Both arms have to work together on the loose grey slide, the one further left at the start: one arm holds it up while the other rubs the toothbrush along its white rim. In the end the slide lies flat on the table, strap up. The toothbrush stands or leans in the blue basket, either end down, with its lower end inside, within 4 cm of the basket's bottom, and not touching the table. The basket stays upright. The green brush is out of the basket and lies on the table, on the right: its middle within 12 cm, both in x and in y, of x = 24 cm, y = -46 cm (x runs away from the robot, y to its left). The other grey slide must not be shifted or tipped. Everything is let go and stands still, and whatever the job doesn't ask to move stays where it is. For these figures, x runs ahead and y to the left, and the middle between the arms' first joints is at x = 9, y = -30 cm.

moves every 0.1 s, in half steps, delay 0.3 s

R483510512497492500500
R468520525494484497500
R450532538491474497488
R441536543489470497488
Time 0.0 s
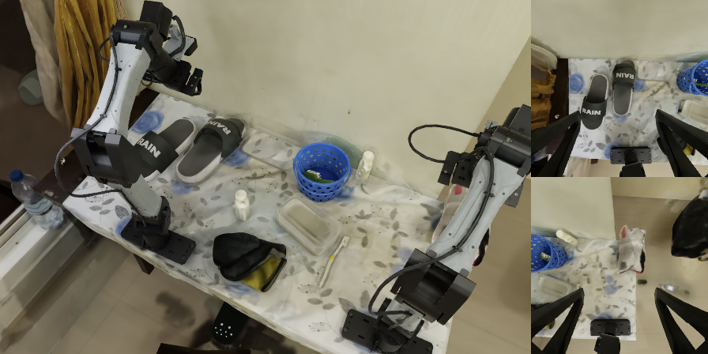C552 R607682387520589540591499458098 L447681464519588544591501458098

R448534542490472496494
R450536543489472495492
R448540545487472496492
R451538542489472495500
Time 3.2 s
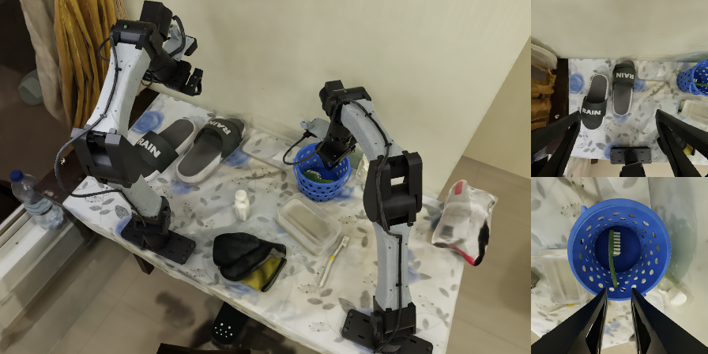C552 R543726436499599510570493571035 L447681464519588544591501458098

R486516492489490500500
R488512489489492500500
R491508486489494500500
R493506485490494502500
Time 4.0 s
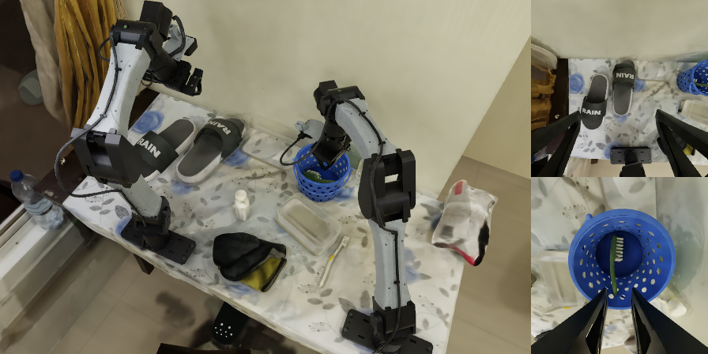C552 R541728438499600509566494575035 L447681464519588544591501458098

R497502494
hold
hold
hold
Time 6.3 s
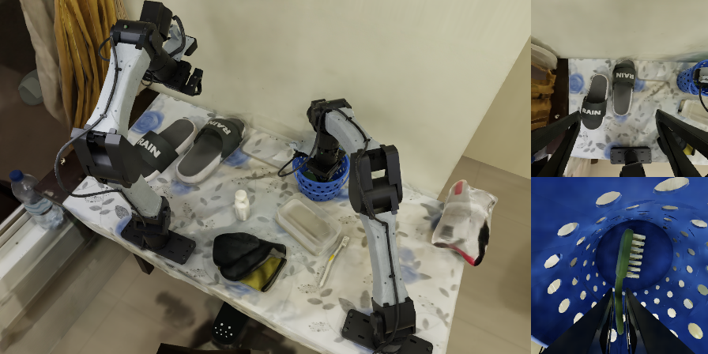C552 R540745436501600491562507578013 L447681464519588544591501458098

R511530488491502494495
R511528488491502494495
R510528487493502493495
R508528489491500494495
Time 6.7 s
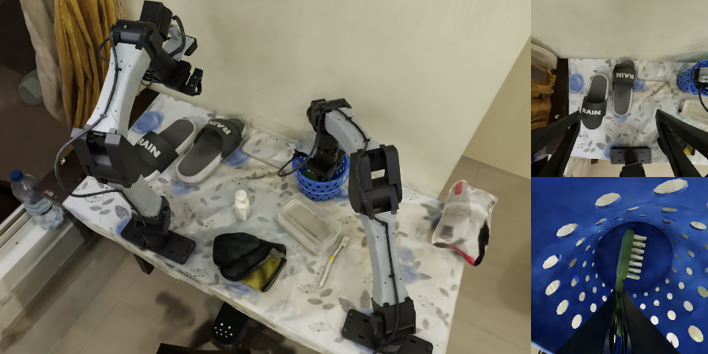C552 R540745436501600491562507578006 L447681464519588544591501458098

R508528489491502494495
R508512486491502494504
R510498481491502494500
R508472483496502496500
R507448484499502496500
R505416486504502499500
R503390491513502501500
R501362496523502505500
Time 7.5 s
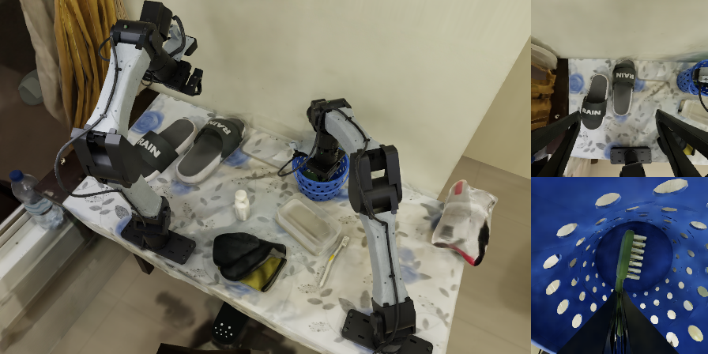C552 R541744435502599489562507578006 L447681464519588544591501458098

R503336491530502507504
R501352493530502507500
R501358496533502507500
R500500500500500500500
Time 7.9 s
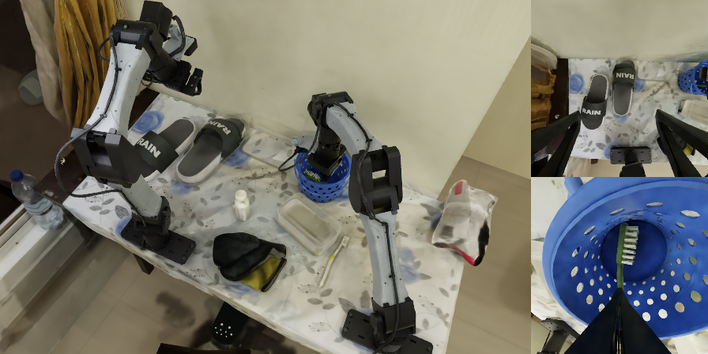C552 R541736434502600491562506579000 L447681464519588544591501458098

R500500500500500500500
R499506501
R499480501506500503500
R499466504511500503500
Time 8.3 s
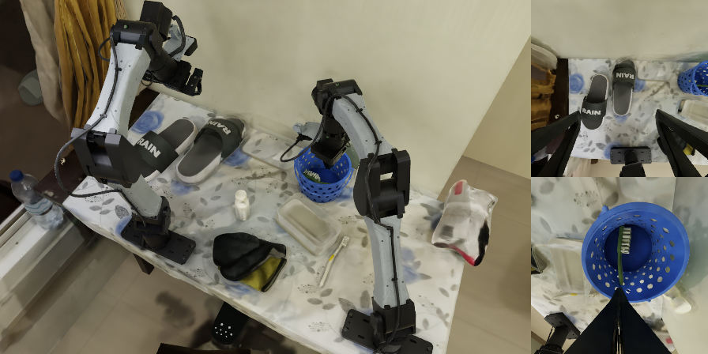C552 R541730434501600494562504579000 L447681464519588544591501458098

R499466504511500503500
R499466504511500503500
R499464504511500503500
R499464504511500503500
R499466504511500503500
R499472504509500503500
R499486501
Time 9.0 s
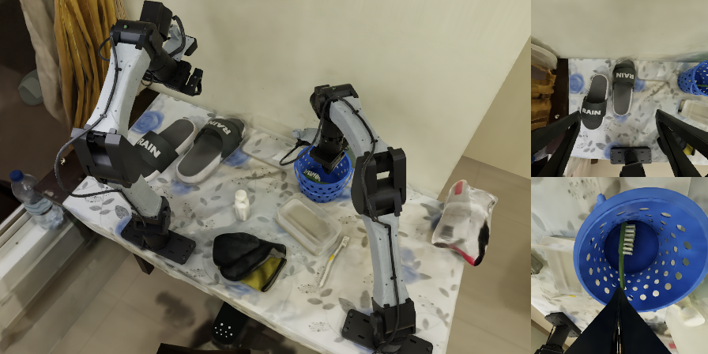C552 R541729434501600495562503579000 L447681464519588544591501458098

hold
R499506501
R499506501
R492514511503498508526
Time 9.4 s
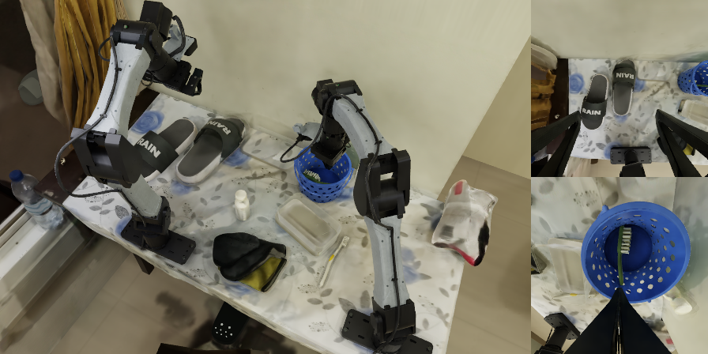C552 R541726434500600498562501579000 L447681464519588544591501458098

R485522524507494515526
R482536527509492522516
R478542529512492528500
R483544526510494527500
R486540526512496522500
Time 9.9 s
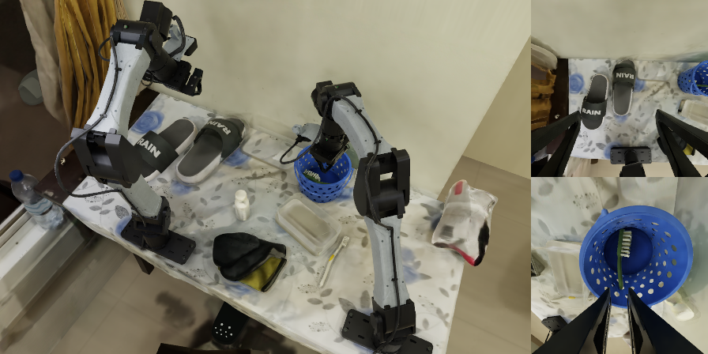C552 R539730435497600499560502580026 L447681464519588544591501458098

R486520526512498517500
R488516519509498511500
R490512513506498508500
R494518506503500506500
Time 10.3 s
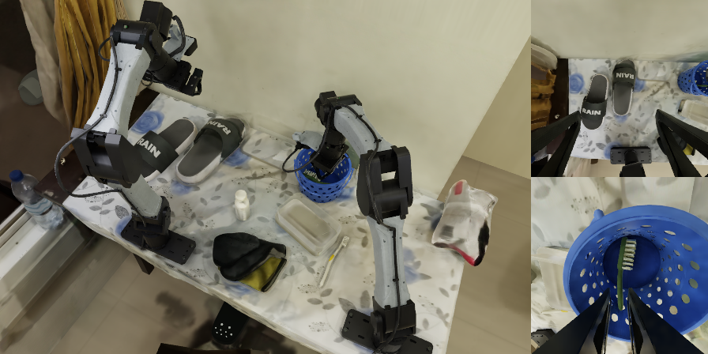C552 R538739437489599500558506581026 L447681464519588544591501458098

R496514501
R494512503500500506496
R494510503
R493516499
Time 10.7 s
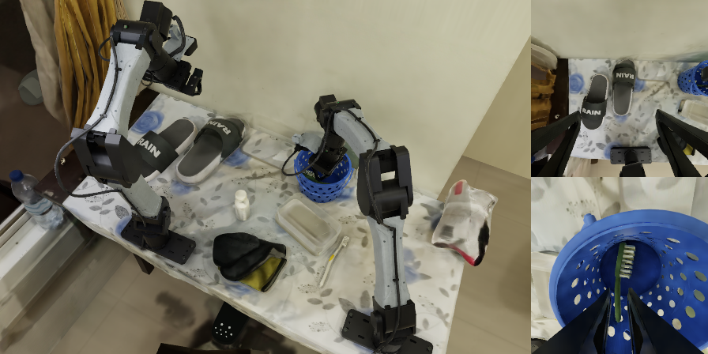C552 R538742438488599502558506581026 L447681464519588544591501458098

R494518497
R493516496
R494512497499500504500
R494508497
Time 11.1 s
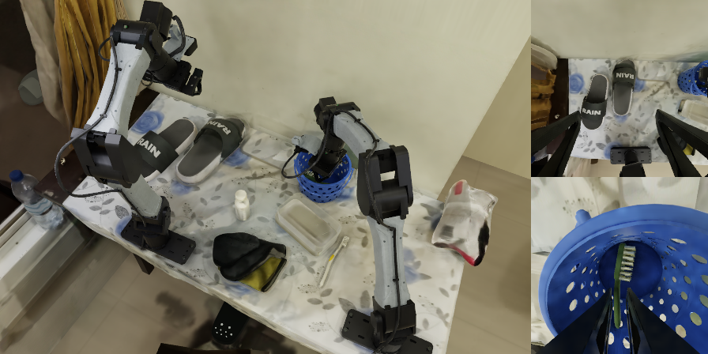C552 R538744437488599502558506581022 L447681464519588544591501458098

R496504499
R496502499
R497502500
R496502499
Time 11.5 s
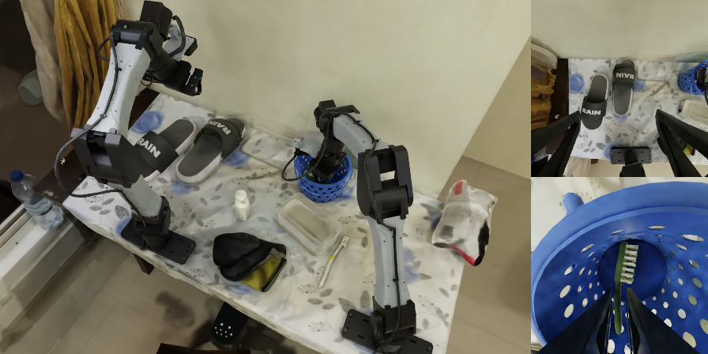C552 R538745437488599502558506581022 L447681464519588544591501458098

R496502499
R496502499
hold
hold
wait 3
